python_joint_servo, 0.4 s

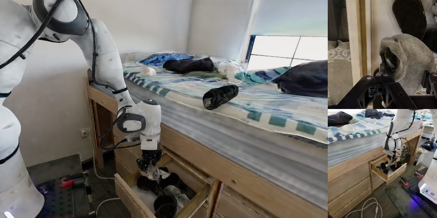R joints 30 29 -25 -138 29 162 56, 472 -9 -396, -2 -4 -100, 97 23 -3, 43. Camera 201 -520 176, 50 77 -40, 85 -52 6
arm.servo_j([0.521, 0.512, -0.429, -2.412, 0.504, 2.820, 0.970])
arm.gripper.move(0.043)

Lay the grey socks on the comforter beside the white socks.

arm.servo_j([0.805, -0.017, -0.735, -2.543, -0.030, 2.541, 1.418])
arm.gripper.move(0.003)
